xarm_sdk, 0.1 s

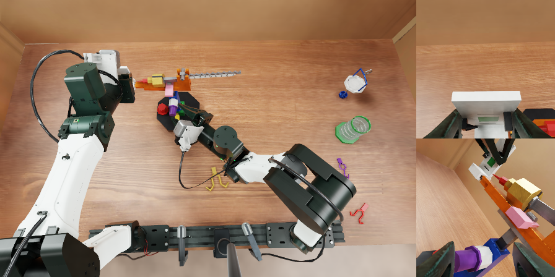R 347 112 174, 64 77 0, 59 -49 64, 46. L 434 262 238, 86 -4 -51, -4 -100 1, 39. Camera 61 25 785, 32 0 -95, -2 -100 -1
right.set_servo_cartesian([347.1, 111.5, 174.3, 90.4, -50.5, 139.6])
right.set_gripper_position(412)
left.set_servo_cartesian([434.3, 261.6, 238.0, 179.1, -59.5, -1.3])
left.set_gripper_position(353)

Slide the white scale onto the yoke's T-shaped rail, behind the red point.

right.set_servo_cartesian([347.3, 110.8, 173.8, 90.9, -50.5, 138.7])
right.set_gripper_position(421)
left.set_servo_cartesian([432.2, 260.9, 242.1, 178.6, -60.1, -0.7])
left.set_gripper_position(248)
